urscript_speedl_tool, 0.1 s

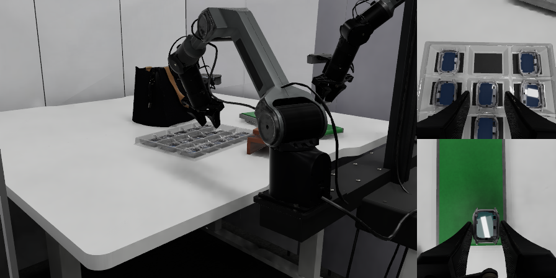R 348 192 1152, -20 91 37, 87 -1 49, 37. L 5 255 1116, 33 86 38, 77 0 -64, 45. Camera 302, 0 27 96, 100 0 0

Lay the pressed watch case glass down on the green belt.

speedl(in_tool([-0.016, -0.003, 0.076, -0.01, 0.05, -0.04]), a=5) # right
rq_move(177) # right
speedl(in_tool([0.000, 0.000, 0.000, 0.00, 0.00, 0.00]), a=5) # left
rq_move(140) # left
